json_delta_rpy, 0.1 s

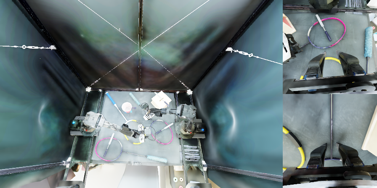R 113 -117 13, 8 6 -99, 63 -77 0, 32. L -69 -94 90, 10 -68 -73, -99 -13 -1, 33. Camera -234 -14 1242, 45 -1 -89, 2 -100 2

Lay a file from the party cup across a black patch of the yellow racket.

{"right": {"position": {"x": -2.0, "y": 2.7, "z": 19.1}, "rotation": {"roll": 0.0, "pitch": 0.0, "yaw": 0.2}, "grip": 0.56}, "left": {"position": {"x": -7.8, "y": 24.6, "z": 6.9}, "rotation": {"roll": 0.8, "pitch": -0.1, "yaw": -5.1}, "grip": 0.56}}
